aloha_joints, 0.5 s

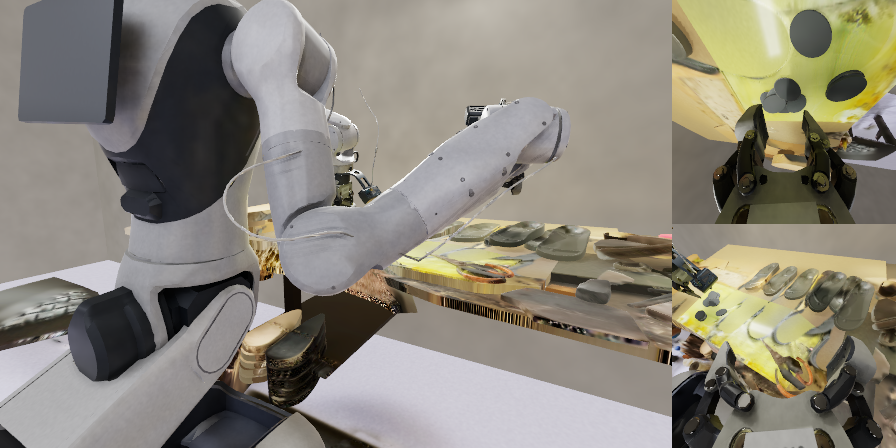R joints -106 -69 149 -117 -13 -47 76, 352 -444 193, 88 37 -30, 37 -93 -5, 126. L joints -2 -97 25 -59 10 -30 -65, 493 -20 70, 21 12 -97, -97 13 -19, 48. Camera -410 -588 235, 83 54 -17, 54 -84 -1
[-0.037, -1.691, 0.443, -1.023, 0.179, -0.524, -1.129, 0.38, -1.856, -1.200, 2.608, -2.047, -0.232, -0.824, 1.320, 1.00]

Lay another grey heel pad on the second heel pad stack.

[-0.050, -1.672, 0.458, -1.052, 0.221, -0.567, -1.097, 0.39, -1.856, -1.200, 2.608, -2.047, -0.232, -0.824, 1.320, 1.00]
